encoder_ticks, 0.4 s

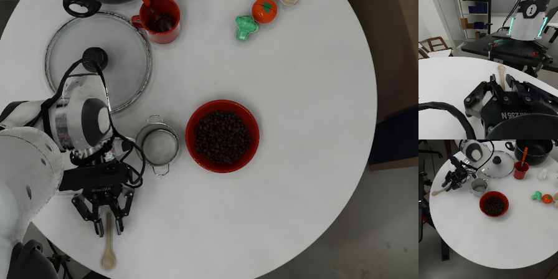R joints 3 50 4 -107 -19 90 -4, 331 -20 28, -84 -38 -40, -42 91 1, 33. Camera 478 -192 979, 12 3 -99, 30 -95 1
2088,2615,2096,834,1837,3074,2007,33

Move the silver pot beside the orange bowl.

2080,2523,2101,812,1859,3064,2017,34
